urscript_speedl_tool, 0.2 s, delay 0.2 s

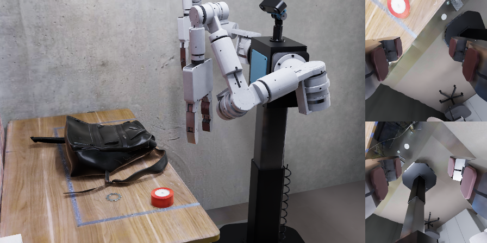R 47 546 2390, 7 100 -3, 58 -2 82, 101. L 67 610 1524, 4 100 5, 52 -6 85, 102. Base. Head 14 42. Camera 887, 0 34 94, 100 0 0

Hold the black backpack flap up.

speedl(in_tool([0.000, 0.000, 0.000, 0.00, 0.00, 0.00]), a=5) # right
rq_move(0) # right
speedl(in_tool([0.000, 0.000, 0.000, 0.00, 0.00, 0.00]), a=5) # left
rq_move(0) # left
set_base([0.033, -0.008, -0.02])
set_head([0.00, 0.00])
